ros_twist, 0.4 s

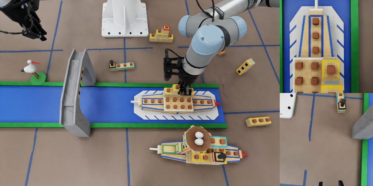R 283 -344 196, -2 26 -96, 100 8 0, 29. L 522 219 114, 2 0 -100, -100 8 -2, 32. Camera 845 -9 791, -42 7 -91, 8 100 5

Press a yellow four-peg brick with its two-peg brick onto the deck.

right_twist: {linear: {x: 0.000, y: 0.000, z: 0.000}, angular: {x: 0.00, y: 0.00, z: 0.00}}
right_gripper: {position: 0.030}
left_twist: {linear: {x: -0.001, y: 0.001, z: -0.001}, angular: {x: 0.00, y: -0.01, z: -0.01}}
left_gripper: {position: 0.058}
